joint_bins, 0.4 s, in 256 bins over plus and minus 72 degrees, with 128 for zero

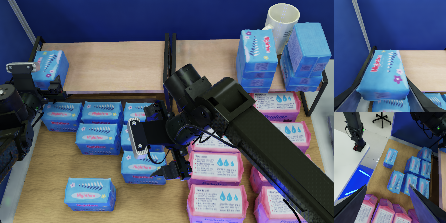R joints 42 119 128 -73 -34 -63, 293 84 253, -13 66 -74, 93 33 13, 88. L joints 15 100 65 23 14 3, 534 400 205, 97 1 -26, 1 -100 0, 77. Camera 5 -5 859, 54 8 -83, 5 -100 -6

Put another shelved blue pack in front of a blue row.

128 128 128 128 128 128 254 131 109 110 128 133 133 104
